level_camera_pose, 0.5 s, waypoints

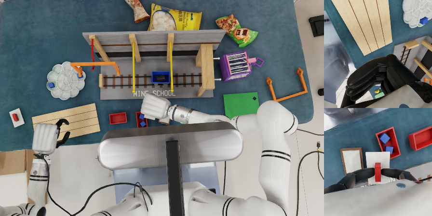R -43 1047 151, -14 99 -1, -96 -13 23, 10, tips 3 104 112, -13 116 144, -18 70 92, -34 75 80, -51 77 69. L -360 986 71, 48 81 35, 1 -40 92, 26, tips -2 98 118, 17 123 146, 20 69 88, 37 74 78, 53 78 69. Camera 1127, 0 99 15, 100 0 0
R489762288486599499404487523010t500500500i500500500m500500500r500500500l500500500 L410747268548581535501460592026t500500500i500500500m500500500r500500500l500500500

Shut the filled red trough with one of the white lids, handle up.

R479765280499600501401499489000 L410747268547581535500460592032t500500499
